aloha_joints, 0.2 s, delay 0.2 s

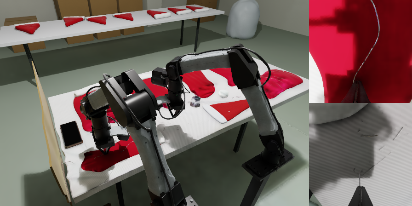R joints 30 124 103 -70 0 -42, 357 -25 80, -2 -1 -100, 95 -31 -1, 0. L joints 11 118 80 -53 -1 107, 360 304 24, -2 0 -100, -100 9 2, 0. Camera -230 419 659, 71 -41 -57, -50 -86 0
[0.196, 2.054, 1.394, -0.933, -0.009, 1.862, 0.00, 0.522, 2.161, 1.798, -1.227, 0.005, -0.733, 0.00]

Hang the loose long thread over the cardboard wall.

[0.210, 1.955, 1.563, -1.100, 0.001, 1.818, 0.00, 0.522, 2.161, 1.798, -1.227, 0.005, -0.733, 0.00]
